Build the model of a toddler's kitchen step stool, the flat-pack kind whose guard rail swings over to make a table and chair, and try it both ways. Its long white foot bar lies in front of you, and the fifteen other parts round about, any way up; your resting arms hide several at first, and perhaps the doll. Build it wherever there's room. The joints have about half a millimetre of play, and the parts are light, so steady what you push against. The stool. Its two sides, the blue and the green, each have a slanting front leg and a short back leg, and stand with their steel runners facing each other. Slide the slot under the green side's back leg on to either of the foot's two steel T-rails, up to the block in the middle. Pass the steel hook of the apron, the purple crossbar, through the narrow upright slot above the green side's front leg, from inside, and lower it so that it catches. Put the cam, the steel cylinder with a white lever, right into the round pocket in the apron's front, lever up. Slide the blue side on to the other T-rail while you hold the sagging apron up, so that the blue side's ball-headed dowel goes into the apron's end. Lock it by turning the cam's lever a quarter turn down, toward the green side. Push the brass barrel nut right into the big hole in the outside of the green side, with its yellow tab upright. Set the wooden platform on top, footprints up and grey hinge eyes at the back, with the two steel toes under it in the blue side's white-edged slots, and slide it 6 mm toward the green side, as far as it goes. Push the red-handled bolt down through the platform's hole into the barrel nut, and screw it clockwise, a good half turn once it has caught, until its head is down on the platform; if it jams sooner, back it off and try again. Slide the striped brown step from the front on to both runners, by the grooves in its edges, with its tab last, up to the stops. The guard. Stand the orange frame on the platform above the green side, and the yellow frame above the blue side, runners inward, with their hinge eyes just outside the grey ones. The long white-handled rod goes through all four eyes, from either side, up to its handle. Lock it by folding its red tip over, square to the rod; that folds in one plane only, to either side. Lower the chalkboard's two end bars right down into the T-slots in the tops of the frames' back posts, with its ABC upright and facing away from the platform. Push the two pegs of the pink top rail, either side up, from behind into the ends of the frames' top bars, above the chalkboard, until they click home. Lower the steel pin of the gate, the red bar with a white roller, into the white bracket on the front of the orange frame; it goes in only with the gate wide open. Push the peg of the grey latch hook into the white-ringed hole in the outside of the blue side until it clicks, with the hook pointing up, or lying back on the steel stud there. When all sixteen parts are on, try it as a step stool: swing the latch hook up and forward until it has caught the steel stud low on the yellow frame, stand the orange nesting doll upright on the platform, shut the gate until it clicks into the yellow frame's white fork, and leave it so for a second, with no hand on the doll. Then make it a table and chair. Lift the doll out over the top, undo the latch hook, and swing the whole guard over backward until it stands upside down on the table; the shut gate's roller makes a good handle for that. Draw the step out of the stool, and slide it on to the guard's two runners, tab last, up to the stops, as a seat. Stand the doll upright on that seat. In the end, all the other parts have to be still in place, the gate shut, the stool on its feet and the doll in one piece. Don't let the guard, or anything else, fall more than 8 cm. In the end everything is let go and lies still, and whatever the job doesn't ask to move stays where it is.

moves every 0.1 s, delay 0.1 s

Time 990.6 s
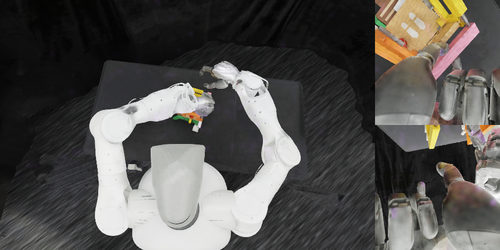C572 R517747388433574511535544417040e588729295 L519767365522576561595498468017e434684311

L499499500
L498500501
hold
hold
L499500500
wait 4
R505501498
R511502495499501501500
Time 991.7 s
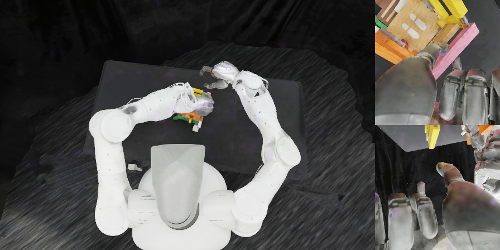C572 R517747388433574511535544417040e588729294 L519767366522576561595498468017e434684311

R512501495
R511502496499502502500
R511502495499502503500
R513503494498502502500
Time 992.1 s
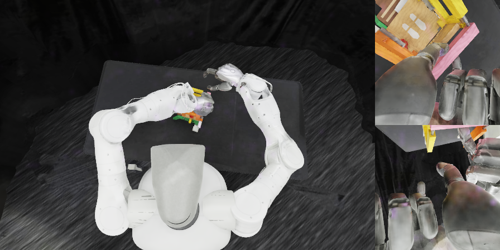C572 R521748385432572511533543416040e592730291 L519767366522576561595498468017e434684311

R513503494498502502500
R513503494499502502500
R513503494499502502500e510495492
R512502494499502503500e510494492
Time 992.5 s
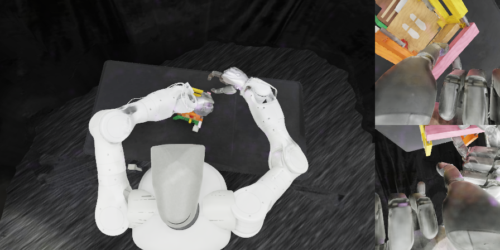C572 R527749382430570511529542414040e595730287 L519767366522576561595498468017e434684311

R512503494498502503500
R511505493498502503500
R511505493498502503500
R511504493498502503500
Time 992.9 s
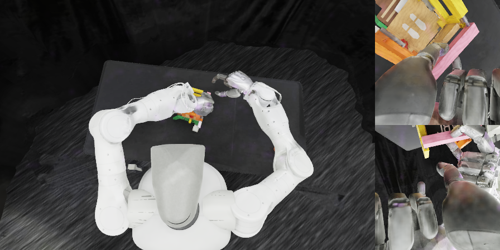C572 R531751380427567511525541412040e599729283 L519767366522576561595498468017e434684311

R511504493498502503500
R512504493498502503500
R512504493498502503500
R509504494498502503500
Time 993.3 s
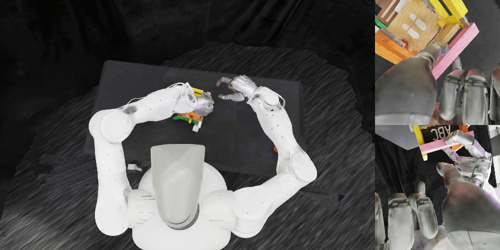C572 R536753376424564511520540410040e602729279 L519767366522576561595498468017e434684311

R508505493498502503500
R508505492498503504500
R509506492498503504500
R510507492497503504500
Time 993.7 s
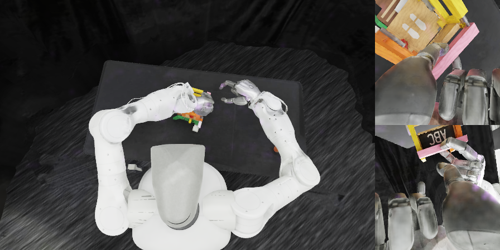C572 R539755373421560512515538409040e604730275 L519767366522576561595498468017e434684311

R509506491497503504500
R509506491498503504500
R508505494498502503500
R506506493497502503495
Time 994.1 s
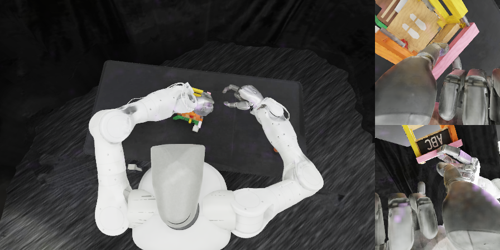C572 R543758369418556513509535407040e606729270 L519767366522576561595498468017e434684311

R505507492497503505495
R505509491497504505500
R505509490497504505500
R506509491496504505500
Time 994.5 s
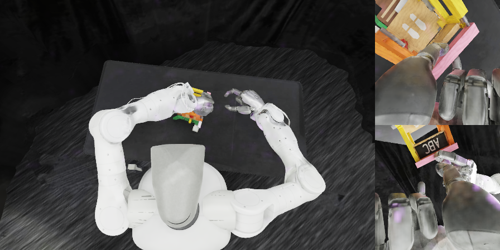C572 R545761366415551514503532405038e607729267 L519767366522576561595498468017e434684311

R504505494498502503500
R501506494498502503500
R499508492497504505500
R499511491496504506500
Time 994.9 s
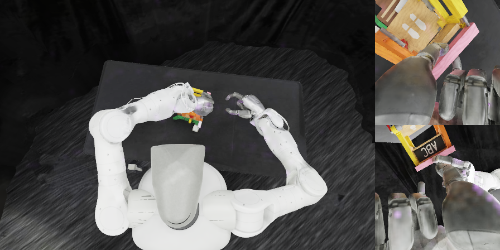C572 R546764362413546516497528404038e608730264 L519767366522576561595498468017e434684311

R499511491496504506500
R499508492497503505500
R496508493497503504500
R493509493496503505500
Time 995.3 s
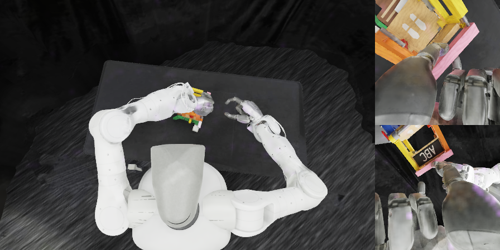C572 R545768359410540518490523403038e609731261 L519767366522576561595498468017e434684311

R493510493496504505500e498510492
R493510493497504505500e497511492
R493510493497503505500
R495507495497502504500
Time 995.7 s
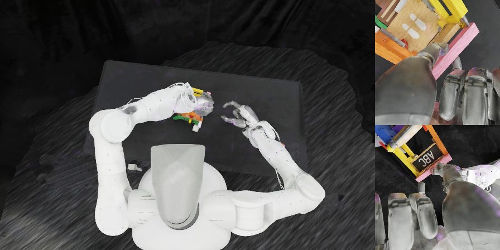C572 R542772356408534521484517403038e608734258 L519767366522576561595498468017e434684311

R493506496497502503500
R490507497498503503500
R489508496498503504500
R489508495497503504500
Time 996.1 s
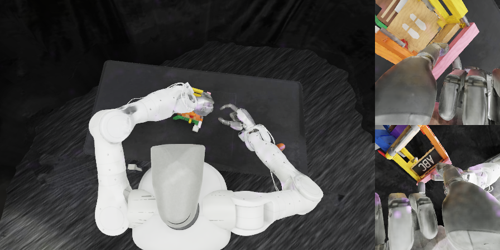C572 R538775354407530523480513403038e607736257 L519767366522576561595498468017e434684311

R489508496497503504500
R489508496497503504500e494513495
R491507496498502503500e495512494
R491505497498502503500
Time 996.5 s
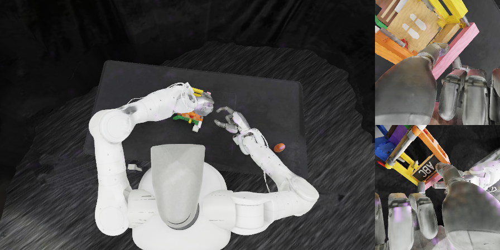C572 R534779352407526526475508403038e605740256 L519767366522576561595498468017e434684311

R491504499498502503500
R491505499498501502500
R491505499499501502500
R492504499499502502500
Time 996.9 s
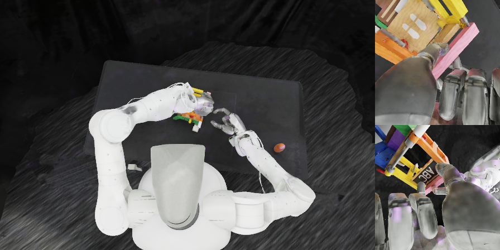C572 R530780352406523527473505404038e603743256 L519767366522576561595498468017e434684311

R493503498
R494503499499501501500
R494503499
R495503499499501501500
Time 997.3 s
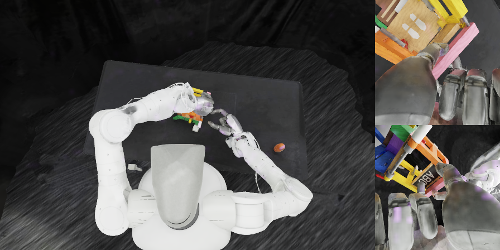C572 R527782351406521528472503404038e602746256 L519767366522576561595498468017e434684311

R496502499
R496502500499501501500e496507496
R496502500e495508496
R496502499
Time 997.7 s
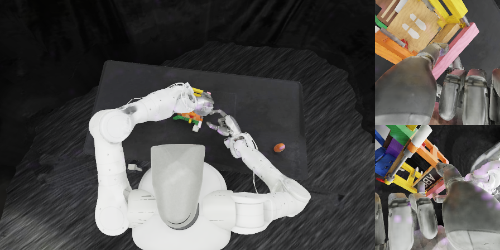C572 R525783351407520529470502404038e601747255 L519767366522576561595498468017e434684311

R498501500
R498501500499500501500
R498501500
R497501500
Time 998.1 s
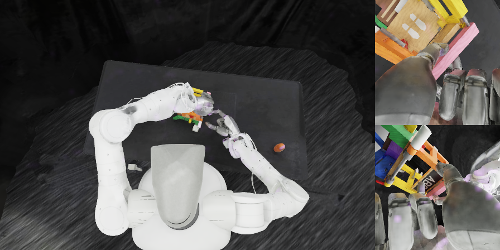C572 R524783351406520529471501404037e600749255 L519767366522576561595498468017e434684311

R497502500500501501500
R497502500
R496501500
R496501500499501500500
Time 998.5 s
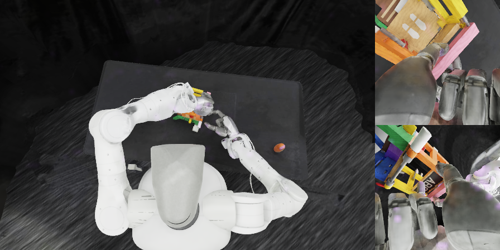C572 R522784351406519530470501405037e599750255 L519767366522576561595498468017e434684311

R497501500
R497501500
hold
hold
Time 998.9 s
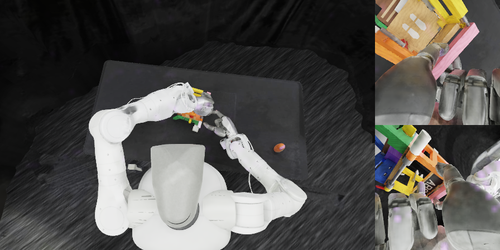C572 R521784350407519530469500405037e598750255 L519767366522576561595498468017e434684311

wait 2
R496501502
R492501503
R494501501
R495501501
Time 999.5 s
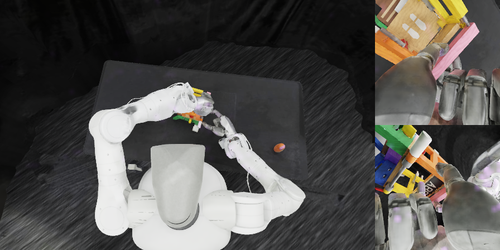C572 R519784351407519530469500405037e597751256 L519767366522576561595498468017e434684311

R494501502
R493501502
R493501502
R494501502
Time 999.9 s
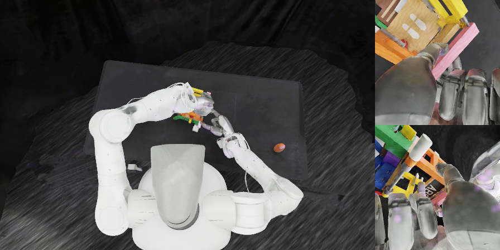C572 R517785352407519530469500405037e596753257 L519767366522576561595498468017e434684311

R495501502
R495501502
R497500501
R497500501500500500496
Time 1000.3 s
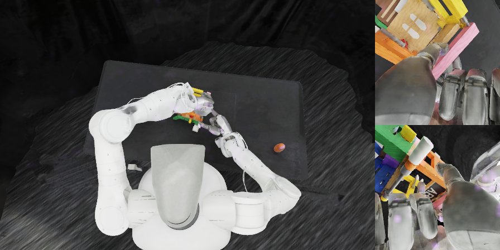C572 R515785353407519530469500405037e595754258 L519767366522576561595498468017e434684311

R497501501
R497501501
R496500501
R496500501
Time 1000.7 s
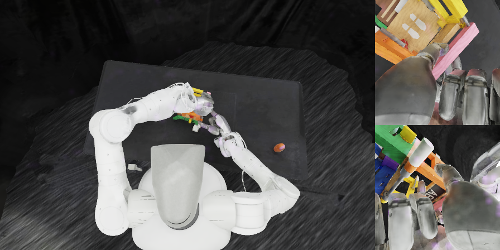C572 R514786353407519530469500405033e594754258 L519767366522576561595498468017e434684311

R497500501
R497501501
R497501501
R498499501500500500493
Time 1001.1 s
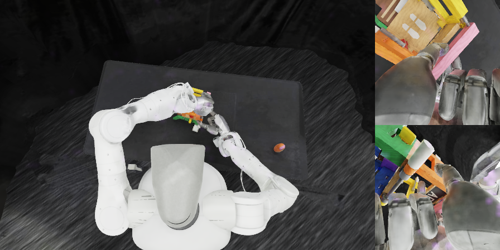C572 R512786354407519530469500405033e593755259 L519767366522576561595498468017e434684311

R498498501500500500493
R498498501500500500490
R498499501500500500493
R498499501500500500494
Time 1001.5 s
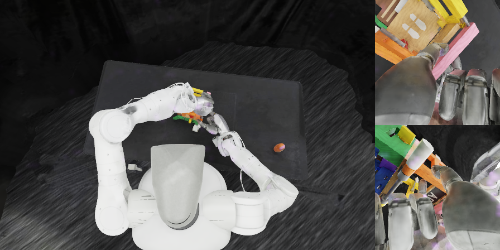C572 R511785354407519530469500405019e593755259 L519767366522576561595498468017e434684311

hold
R500499500500500500485
R500499500500500500487
R500500500500500500493
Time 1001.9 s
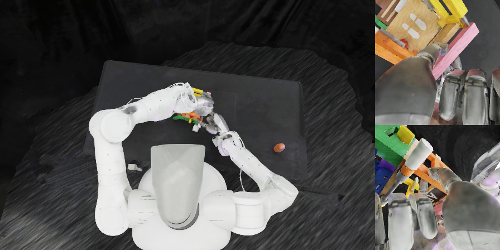C572 R511785354407519530469500405010e593755259 L519767366522576561595498468017e434684311

R500500500500500500493
R500499500500500500493
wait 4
L498500501
L497500501
L495500501
L494500502500500499490
L494501502
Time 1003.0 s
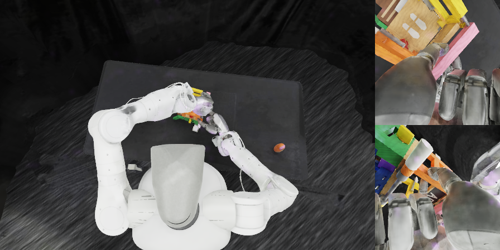C572 R511785354407519530469500405010e593755259 L518767366523576561595497468017e433684311

L495501502
L497501501
L496501501e503495498
L495501501e502495498
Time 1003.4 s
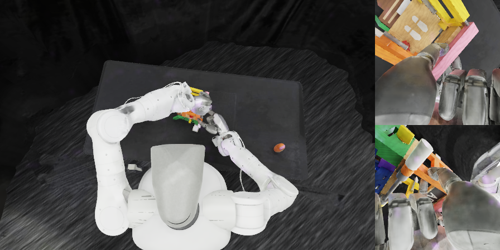C572 R511785354407519530469500405010e593755259 L516767367523576561595497468017e432684311

L497500501
L497500501500500499490
L496500501
L496500501
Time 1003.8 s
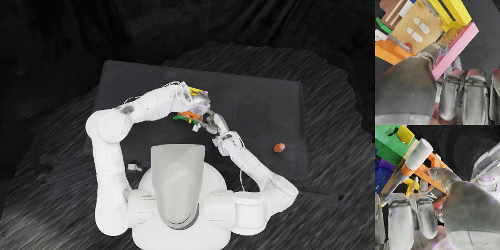C572 R511785354407519530469500405010e593755259 L515767367524575561595496469017e432683311

L498500500
L498500500
L497500501
L498500501
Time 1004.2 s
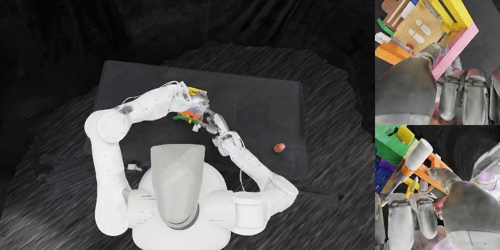C572 R511785354407519530469500405010e593755259 L514767367524575561595496468017e431682311

Le503497499
Le504497499
hold
hold
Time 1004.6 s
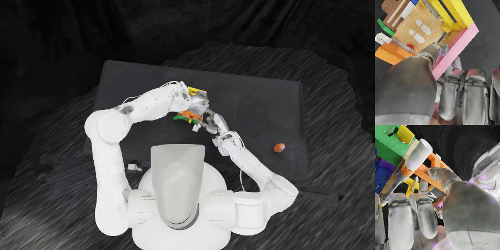C572 R511785354407519530469500405010e593755259 L514767367524575561595496468017e432682310

hold
L499501500500500499514
L499501500500500499510
L499500500500500500508
hold
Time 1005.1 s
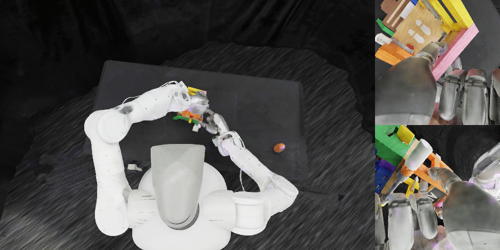C572 R511785354407519530469500405010e593755259 L513767367525575561595495468022e431682310

hold
hold
L499497501500500500519
L499494501500500500519
L500495500499500499510
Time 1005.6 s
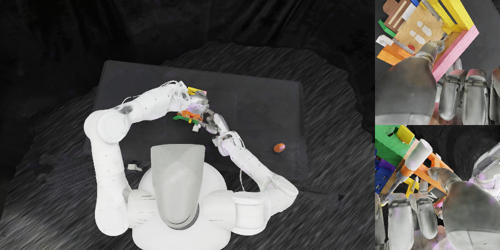C572 R511785354407519530469500405010e593755259 L513766368524575561595496469035e431682310

L501498499
L502499499
L503499499
L502499499
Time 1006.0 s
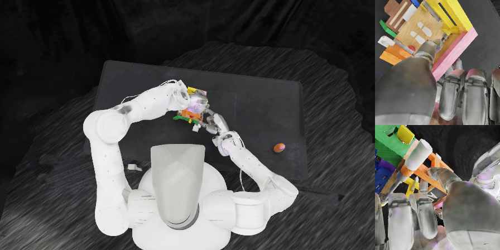C572 R511785354407519530469500405010e593755259 L512766368524576561595495469039e431681310

hold
hold
hold
R500500500500500500514
R500500500500500500509
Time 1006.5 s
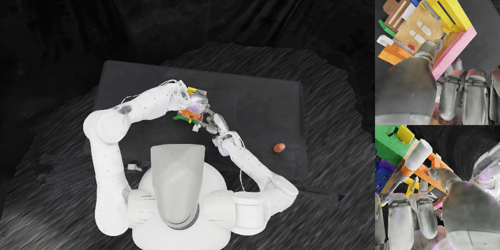C572 R511785354407519530469500405010e593755259 L513765368524576561595495469039e431681310

hold
hold
hold
hold
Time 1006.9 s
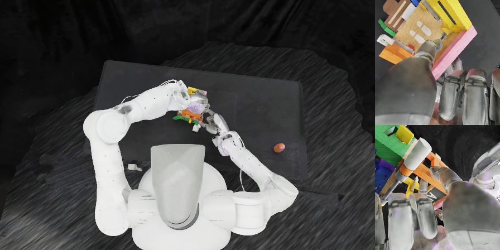C572 R511785354407519530469500405015e593755259 L513765368524576561595495468039e431681310

R501502500500500500519
R502503499500500500519
R502502498500500500510
R502502498
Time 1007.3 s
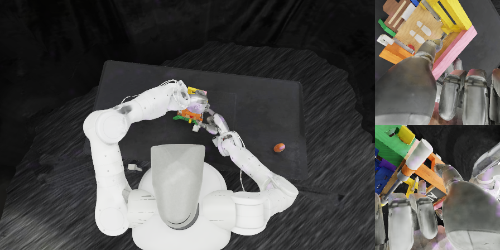C572 R512785354407519530469500405031e593755259 L513765368524576561595495468039e431681310

R501501499
hold
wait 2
R502499499
R504497499
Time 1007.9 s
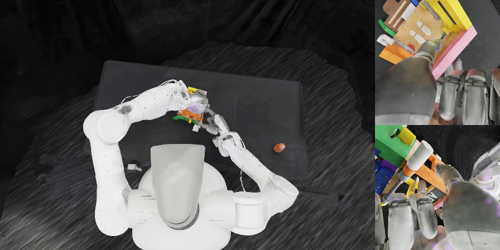C572 R512786354407519530469500405031e593755259 L513765368524576561595495468039e431681310

R508494498
R510492497
R508493497
R508493497
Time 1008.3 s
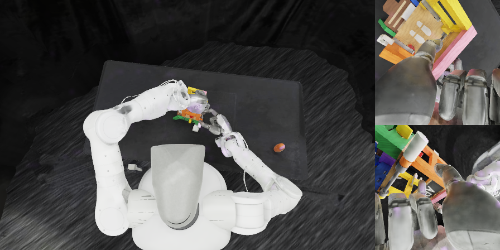C572 R515783353407519531469500405031e596752257 L513765368524576561595495468039e431681310

R510493497
R508494498
R505496498
R504497498
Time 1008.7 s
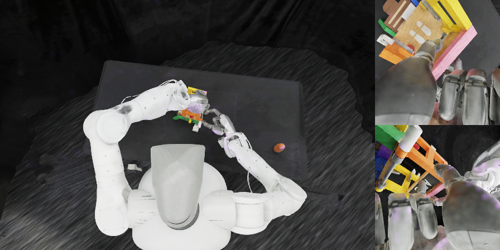C572 R519780352407519531469500405031e599750256 L513765368524576561595495468039e431681310

R502498499
hold
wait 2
L500497498
L499493497
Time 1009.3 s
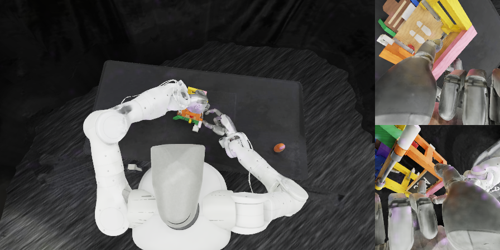C572 R519780351407519531469500405031e599749256 L513765368524576561595495468039e430681310

L498489496
L497488495
L497487495
L498492497
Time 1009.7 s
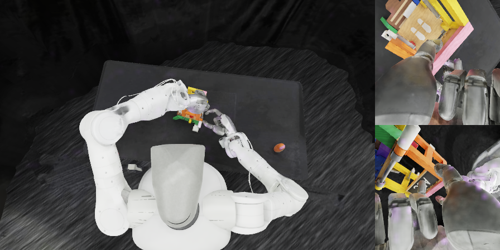C572 R519780351407519530469500405031e599749256 L512761366525576561595494468039e429678308

L494494501501499501500
L490494502501498501500
L488492503500497501500
L488493503500497501500e498491494
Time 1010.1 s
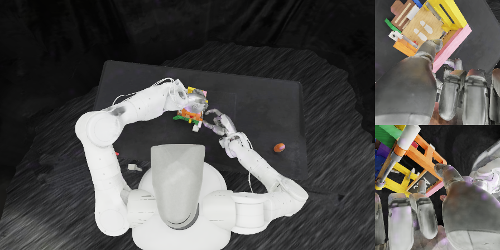C572 R519780351407519530469500405032e599749256 L509758366523575562595495470039e427676307

L488496505501497501500e499492495
L488498506501497501500
L487498507500497501500
L487498507500497501500
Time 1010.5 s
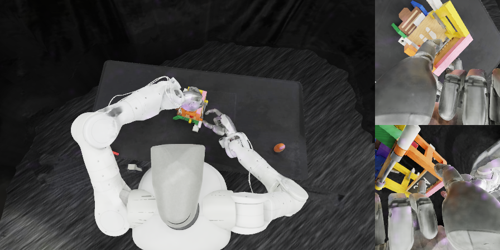C572 R519780351407519530469500405032e599749256 L504756368519575563597496474039e425673305

L487499507500497501500
L486499506500496501500
L486499506500496501500
L491499505
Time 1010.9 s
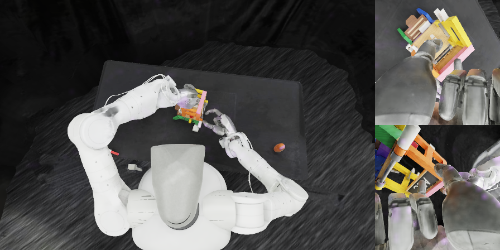C572 R519780351407519530469500405032e599749256 L499755371516575564598497479039e423673304

L491499505501498501500
L488499505500497501500
L486499506500497501500
L486499506500497501500
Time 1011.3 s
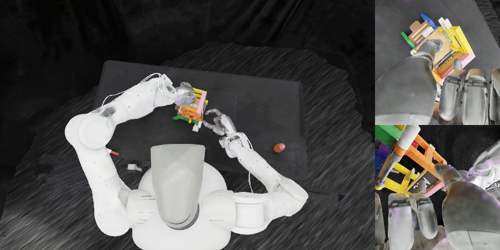C572 R519780351407519530469500405032e599749256 L495755373513575564599498483039e421673304

L486500506501497501500
L486500506501496501500
L486499506500496501500e499496497
L488498505500497501500
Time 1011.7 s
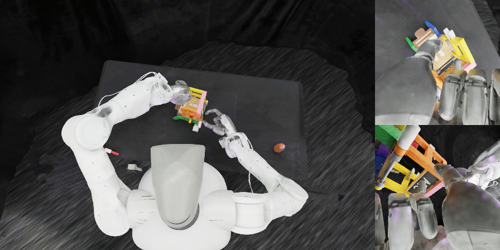C572 R519780351407519530469500405032e599749256 L489755376509575565599499488039e419672303

L488499505500498501500
L487500505500497501500
L486499504500496501500
L486499504500497501500
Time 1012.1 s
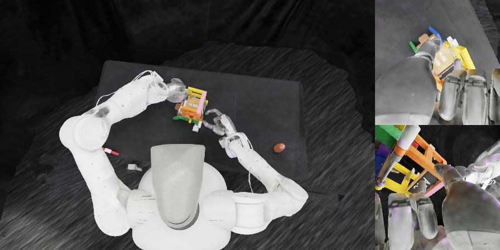C572 R519780351407519530469500405032e599749256 L484754378505575566600500492039e418671302

L486499505500497501500
L486499505500497500500
L486499504500496500500
L487500504500497501500
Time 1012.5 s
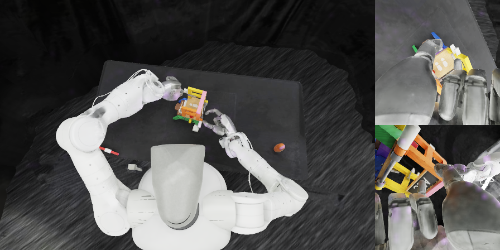C572 R519780351407519530469500405032e599749256 L479754380502575566600501497039e416671301

L487500504500497501500
L486499503500497501500
L485499503500497501500
L485500503500496501500
